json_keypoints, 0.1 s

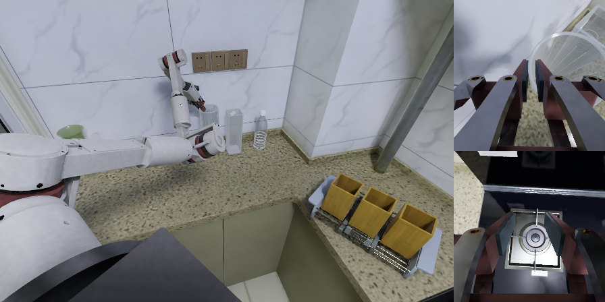R 656 -506 237, 48 -28 -83, -50 -87 0, 40. L 735 751 264, 61 10 -79, 17 -98 1, 9. Base. Head 41 37. Camera 94 36 728, 60 52 -60, 66 -76 0
{"right": {"points": [598.2, -471.7, 335.9, 671.4, -479.4, 236.5, 641.2, -531.6, 236.5]}, "left": {"points": [662.4, 738.6, 358.6, 737.5, 736.2, 264.0, 732.5, 765.1, 263.7]}, "base": [0.0, 0.0, 0.000], "head": [0.710, 0.649]}

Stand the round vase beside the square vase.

{"right": {"points": [598.2, -471.8, 335.9, 671.6, -479.0, 236.5, 641.1, -531.9, 236.5]}, "left": {"points": [661.5, 740.7, 350.5, 736.0, 743.3, 255.9, 732.5, 763.0, 255.8]}, "head": [0.709, 0.648]}
